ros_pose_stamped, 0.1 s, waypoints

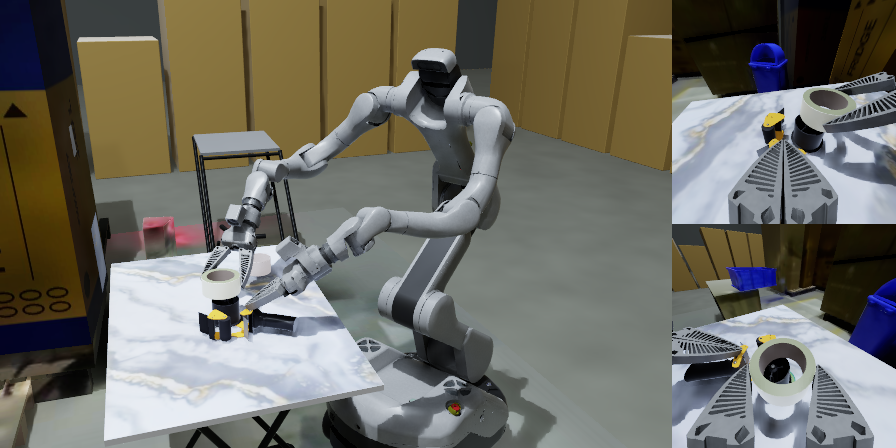R 701 -194 106, 73 36 -58, 44 -90 1, 111. L 712 -62 81, 61 -56 -57, -68 -73 -1, 0. Base. Camera 1610 1086 835, -69 -64 -34, -68 73 0
right_pose: {position: {x: 0.7008, y: -0.1939, z: 0.1059}, orientation: {x: -0.866, y: -0.203, z: -0.446, w: 0.101}}
right_gripper: {position: 0.1108}
left_pose: {position: {x: 0.7118, y: -0.0620, z: 0.0813}, orientation: {x: 0.823, y: -0.326, z: 0.435, w: 0.166}}
left_gripper: {position: 0.0000}
base: {forward: 0.0000, left: 0.0000, turn_left: 0.000}

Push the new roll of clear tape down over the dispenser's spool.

right_pose: {position: {x: 0.7132, y: -0.1680, z: 0.1129}, orientation: {x: -0.865, y: -0.226, z: -0.434, w: 0.115}}
right_gripper: {position: 0.0927}
left_pose: {position: {x: 0.7108, y: -0.0613, z: 0.0793}, orientation: {x: 0.824, y: -0.327, z: 0.430, w: 0.171}}
left_gripper: {position: 0.0002}
base: {forward: -0.0002, left: 0.0000, turn_left: 0.000}
